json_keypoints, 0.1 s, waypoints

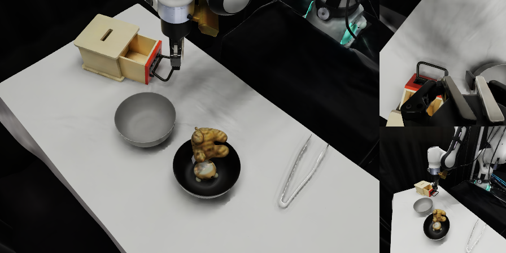R 458 -183 135, 1 -1 -100, 66 75 0, 36. Camera 887 346 842, -37 -41 -84, -74 67 0
{"arm": {"points": [457.2, -181.3, 255.0, 439.7, -204.1, 135.2, 477.0, -162.1, 134.9]}}

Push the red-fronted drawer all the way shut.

{"arm": {"points": [432.1, -222.0, 222.2, 412.6, -241.7, 102.1, 455.2, -204.8, 102.3]}}
